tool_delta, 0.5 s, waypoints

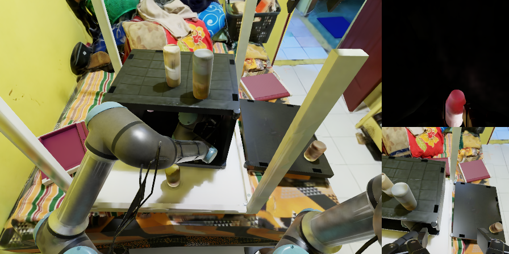R 230 156 418, 0 89 45, 100 -2 2, 73. L 135 837 752, 48 63 61, 61 26 -75, 29. Camera 907, 1 79 62, 100 -1 0

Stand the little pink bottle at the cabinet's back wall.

R500500500500500500500 L508462556489509462471
